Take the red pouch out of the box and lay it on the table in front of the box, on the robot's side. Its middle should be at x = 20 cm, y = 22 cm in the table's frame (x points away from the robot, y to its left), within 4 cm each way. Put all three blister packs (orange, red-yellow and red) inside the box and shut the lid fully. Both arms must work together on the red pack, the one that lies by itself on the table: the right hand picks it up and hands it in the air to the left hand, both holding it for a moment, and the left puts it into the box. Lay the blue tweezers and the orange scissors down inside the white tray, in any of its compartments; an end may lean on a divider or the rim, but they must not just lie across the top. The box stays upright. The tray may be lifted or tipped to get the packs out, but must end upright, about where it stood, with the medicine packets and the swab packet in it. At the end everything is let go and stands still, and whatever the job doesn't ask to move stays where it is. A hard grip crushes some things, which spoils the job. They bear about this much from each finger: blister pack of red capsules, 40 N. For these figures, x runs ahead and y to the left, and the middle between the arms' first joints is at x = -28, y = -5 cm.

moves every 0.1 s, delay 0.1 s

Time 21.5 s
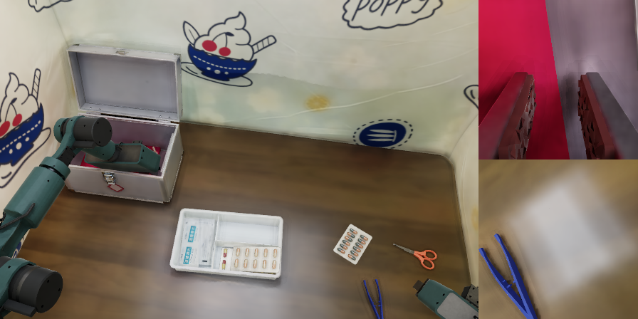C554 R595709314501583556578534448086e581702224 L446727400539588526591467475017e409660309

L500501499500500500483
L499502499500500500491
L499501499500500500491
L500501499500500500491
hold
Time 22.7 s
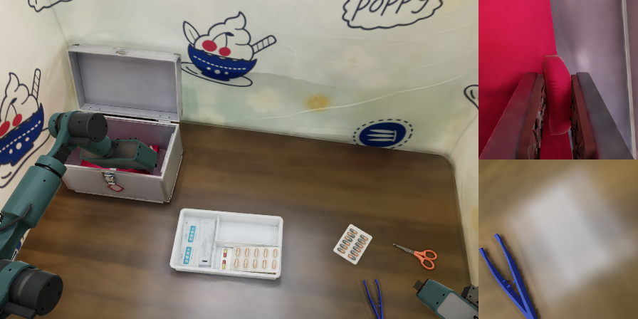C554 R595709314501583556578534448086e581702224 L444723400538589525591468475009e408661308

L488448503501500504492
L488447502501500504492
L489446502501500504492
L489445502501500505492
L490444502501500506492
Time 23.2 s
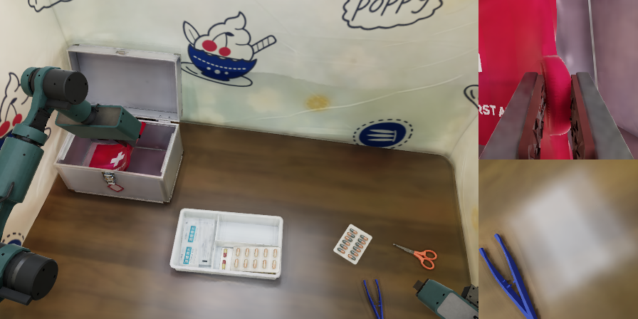C554 R595709314501583556578534448086e581702224 L438697400532591525593474474009e408653312

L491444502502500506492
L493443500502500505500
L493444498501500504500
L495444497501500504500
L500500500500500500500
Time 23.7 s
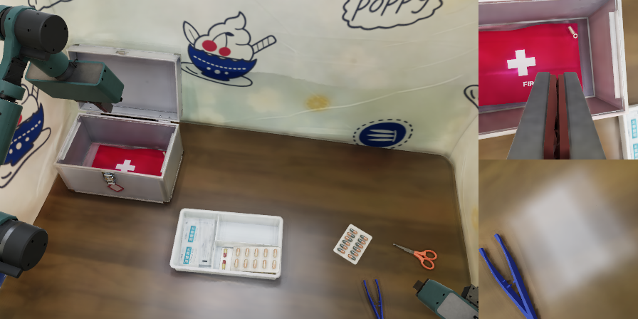C554 R595709314501583556578534448086e581702224 L433665400522594528596485474000e408637317

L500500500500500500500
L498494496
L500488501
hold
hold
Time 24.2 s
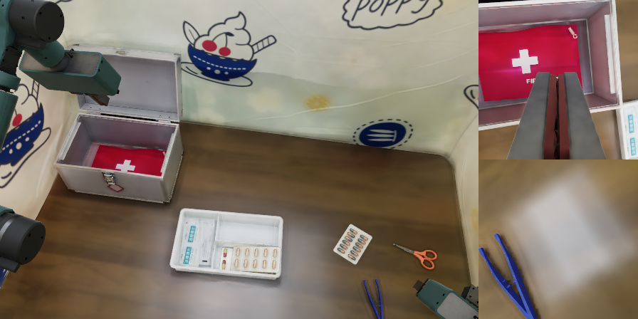C554 R595709314501583556578534448086e581702224 L433662400521594528596486474000e408633318

hold
L500501500500500500540
L500502500500500500540
L500502500500500500538
L500502500500500500520
L500502500
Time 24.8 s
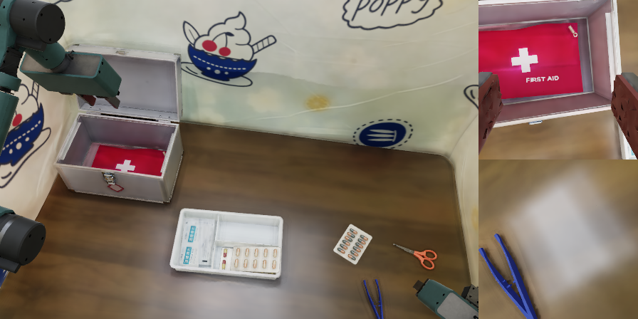C554 R595709314501583556578534448086e581702224 L433663400521594527596486474046e408634318

hold
hold
hold
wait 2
L500501500500500500469
L500502500500500500469
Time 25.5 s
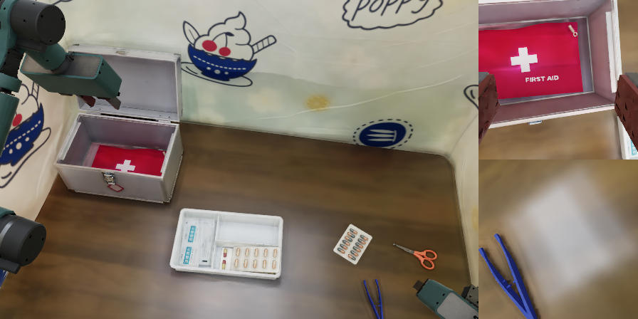C554 R595709314501583556578534448086e581702224 L433664400521594527596486474043e408634318

L500503500500500500482
L500502500500500500495
hold
hold
hold
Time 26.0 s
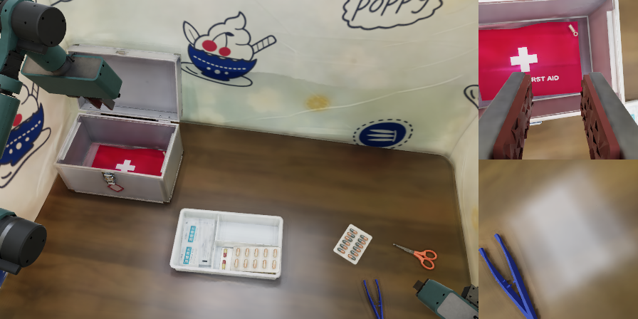C554 R595709314501583556578534448086e581702224 L433664400521594527596486474019e408636317

hold
L502508502500500499500e500503499
L506529506500501497500e500513497
L511556509499502494500e500525494
L514578508498501492500e501534491
L516590503498500491500e501539487
L515594496498500491500e501540485
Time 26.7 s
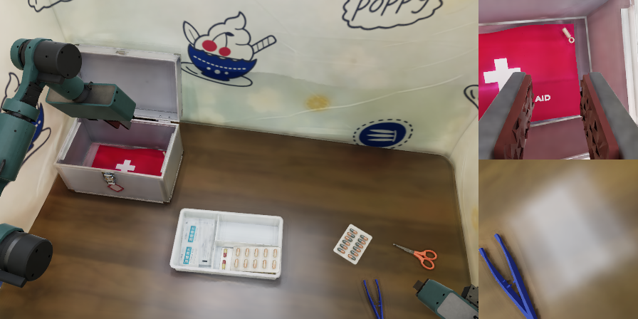C554 R595709314501583556578534448086e581702224 L437690404531592526593477473019e408646315

L513587491499500492500e501536484
L510570489499499494500e500528486
L507543491499499497500e500516491
L503517496e500506497
L501503500
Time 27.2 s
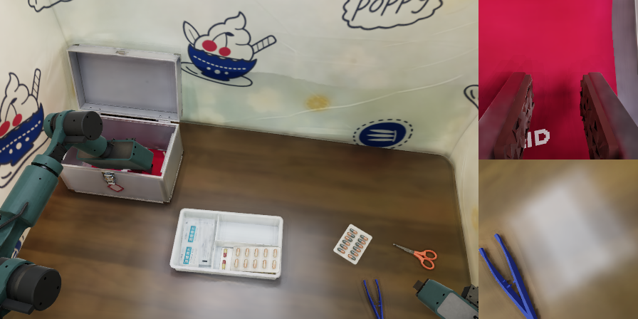C554 R595709314501583556578534448086e581702224 L442724400539589525591467475019e408660308

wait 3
L500501500
L500502500
L500502500
L500502500
hold
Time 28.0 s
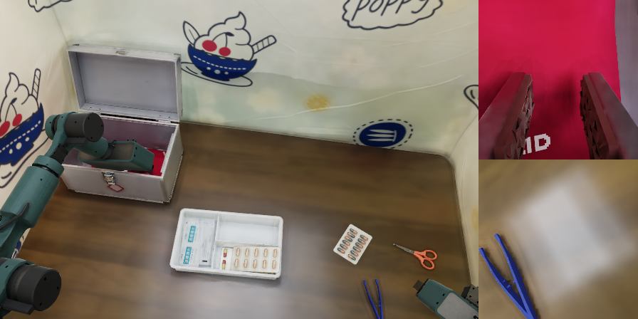C554 R595709314501583556578534448086e581702224 L443725400539589525591467474019e408660308

L500502500
L500502500
L500503500
L500503500
L500502500
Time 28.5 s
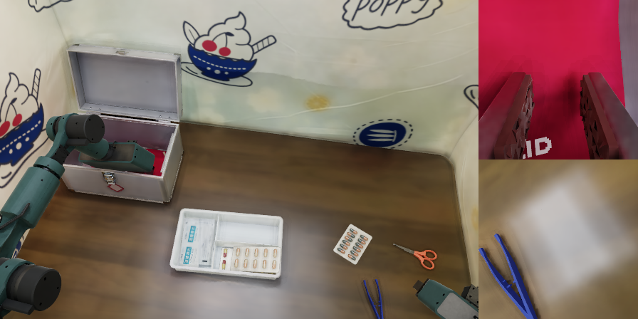C554 R595709314501583556578534448086e581702224 L443726400539589525591467474019e408660308

L500502500
L500503500
L500503500
L500503500
L500500500
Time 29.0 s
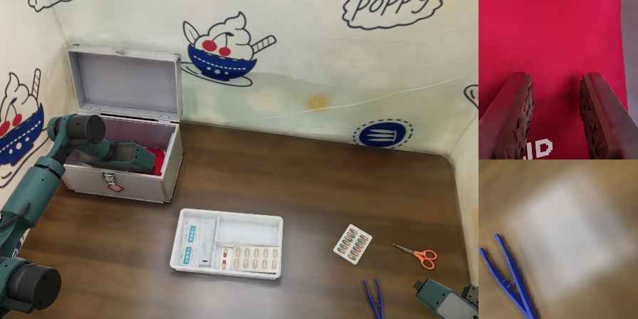C554 R595709314501583556578534448086e581702224 L443726400540588525591467474019e408660309

L500500500
hold
hold
hold
L500502500
L495502501
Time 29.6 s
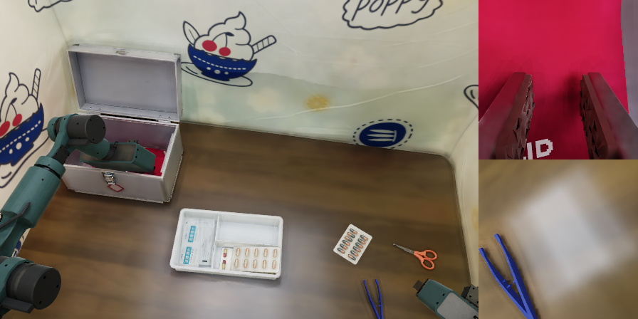C554 R595709314501583556578534448086e581702224 L443726400540588525591467474019e408660309

L490500501
L489500501
L490501501
L494501500
L494500500
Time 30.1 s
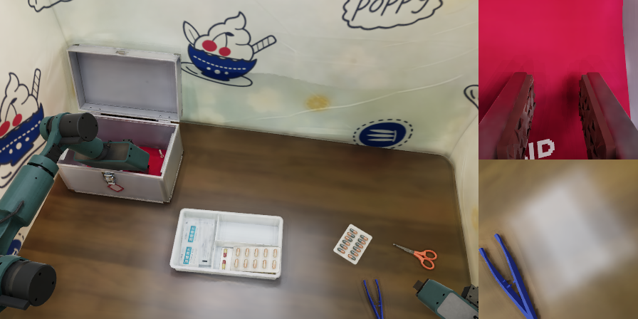C554 R595709314501583556578534448086e581702224 L440726401540588525590466474018e406660309

L493500500
L493501501
L494501501
L494500501
L494500500
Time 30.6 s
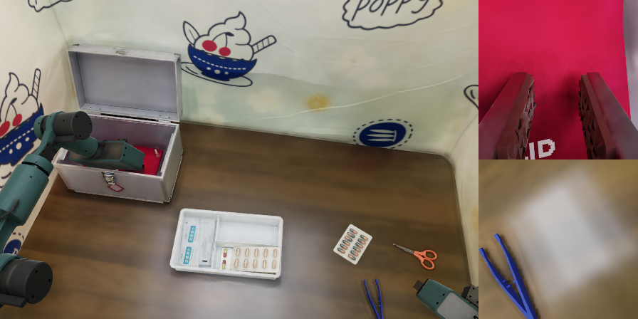C554 R595709314501583556578534448086e581702224 L437726402540588525590466474018e404660310

L495501500
L496501500
L498497500
L499494500
L500492500
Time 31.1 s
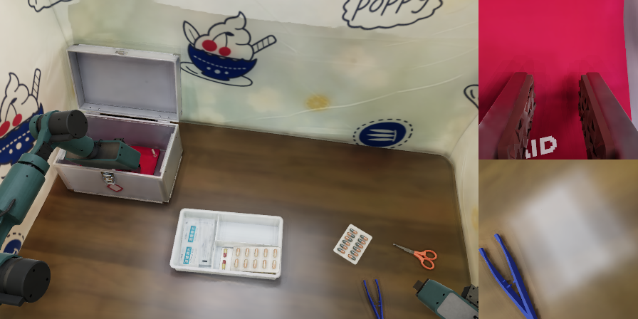C554 R595709314501583556578534448086e581702224 L435726401540588525590466474018e404660310

L502490500
L501494500
hold
hold
hold
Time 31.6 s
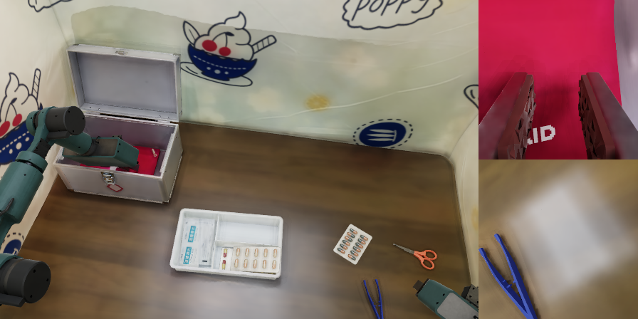C554 R595709314501583556578534448086e581702224 L434723402540588525591467474018e404660310

hold
L512500499e506501499
L533500496e517501496
L538501494e519502495
L520501496e510501498
L504500499
hold
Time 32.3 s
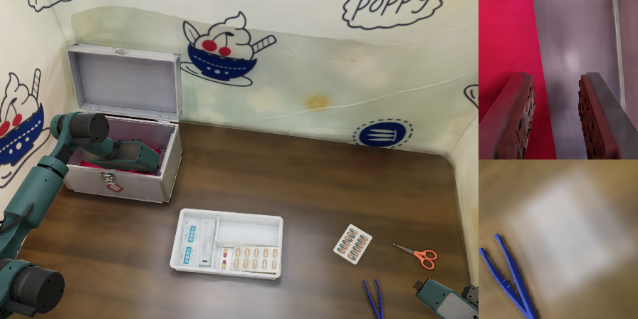C554 R595709314501583556578534448086e581702224 L446724399540588524590466474018e410660308

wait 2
L500501500
L499502501
L498502501
L498502500
hold
L500502500
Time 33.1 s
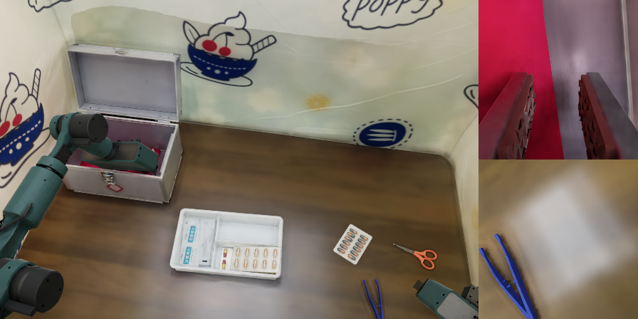C554 R595709314501583556578534448086e581702224 L445724399540588525591467474018e409660308

L500502500
L500502500
L500503500
L500503500
L500502500
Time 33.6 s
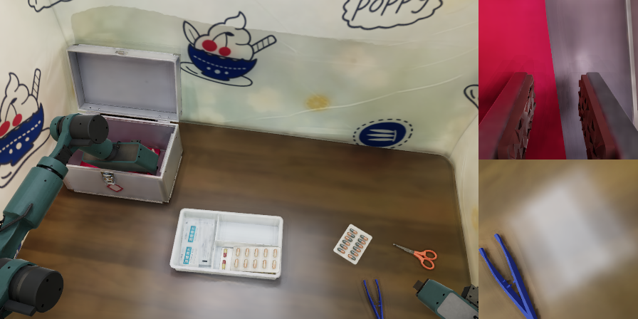C554 R595709314501583556578534448086e581702224 L445726399540588525591467474018e409660308

L500502500
L500503500
L500503500
L500502500
L500502500
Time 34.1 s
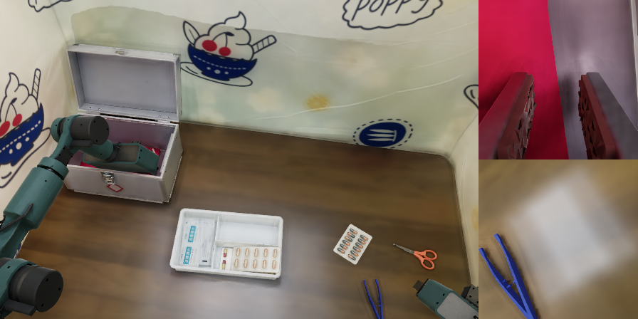C554 R595709314501583556578534448086e581702224 L445726400540588525591467474018e409660308

L500500500
hold
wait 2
L500502500
L500503500
L500503500
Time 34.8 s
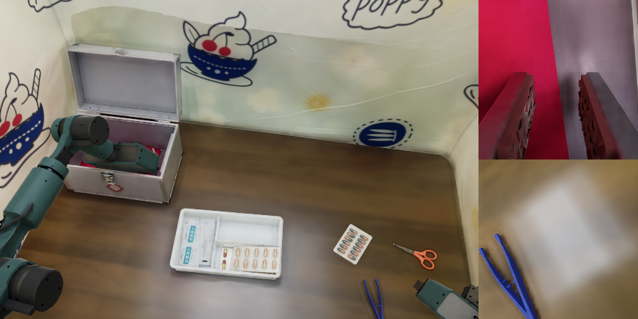C554 R595709314501583556578534448086e581702224 L445727400540588525591466474018e409660308

L500502500
hold
hold
hold
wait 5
L500501499500500500482
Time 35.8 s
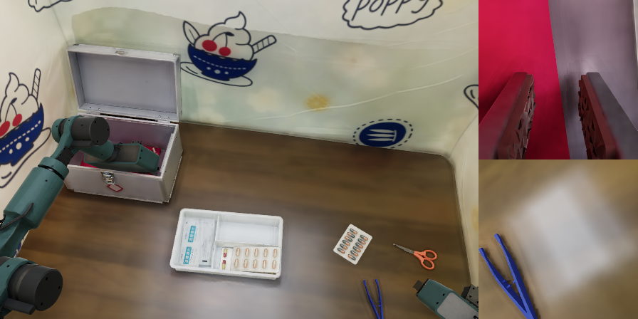C554 R595709314501583556578534448086e581702224 L445727400540588526591466474018e409660309

L500501499500500500482
L500502499500500500491
L500501499500500500492
L499501499499500500492
hold
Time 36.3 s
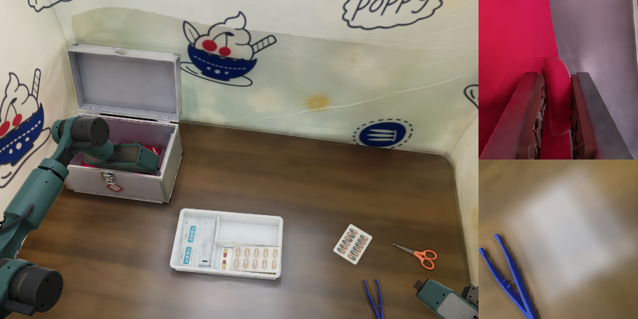C554 R595709314501583556578534448086e581702224 L445727400540588526590466474009e409660308

hold
hold
hold
L497487500500500501492
L494475500500500502492
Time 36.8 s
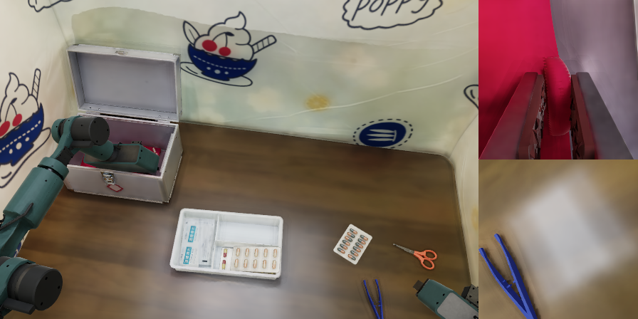C554 R595709314501583556578534448086e581702224 L445727400540588525590466474009e409660309

L491462501501500503492
L490453502501500504492
L489449502501500504492
L488447502501500504492
L489446502500500505492
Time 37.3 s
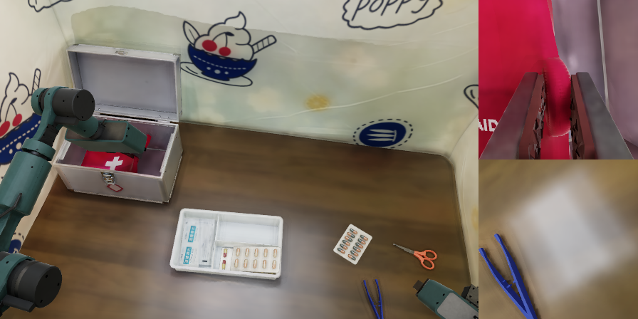C554 R595709314501583556578534448086e581702224 L440705400534590526592472474009e409656310

L490445503501500506492
L490444503501500506492
L490445502501500505492
L492444500501500505492
L494444498501500504492
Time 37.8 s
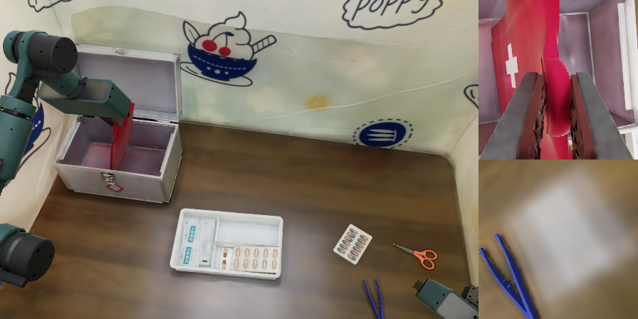C554 R595709314501583556578534448086e581702224 L435680401526593527595481473009e409644315

L495443496501500504492
L496444495501500504492
L497443495501500503492
L497443494501500503492
L498466497
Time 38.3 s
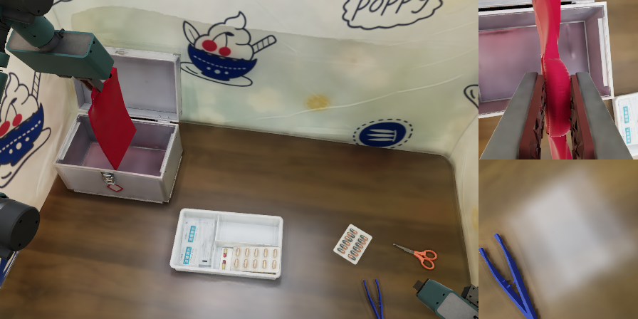C554 R595709314501583556578534448086e581702224 L431648399519594528596489473009e409624319

L500489499
hold
hold
hold
hold
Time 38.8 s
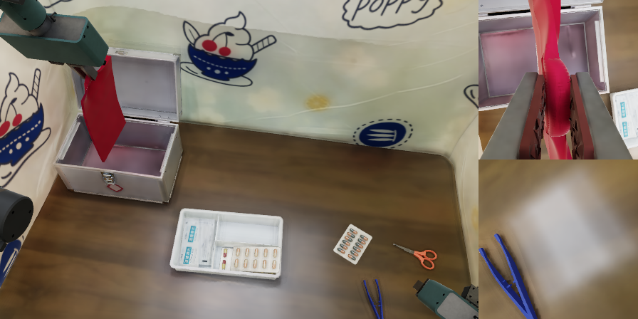C554 R595709314501583556578534448086e581702224 L431643398517594528596490473009e410618319

L500499500501500501492e501501500
L500498499502501503492e504503499
L499495497503503505492e509505499
L498492496505505507492e513508498
L498490493506505509492e515511496
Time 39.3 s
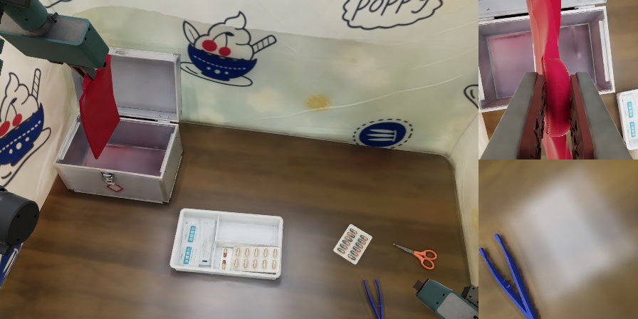C554 R595709314501583556578534448086e581702224 L431641397514594531595496470009e412620318

L496489490507505510492e518514495
L494488486507504510492e521515494
L491489481506502509492e522516492
L489492477504501508492e523516491
L487496472503499507492e523516490
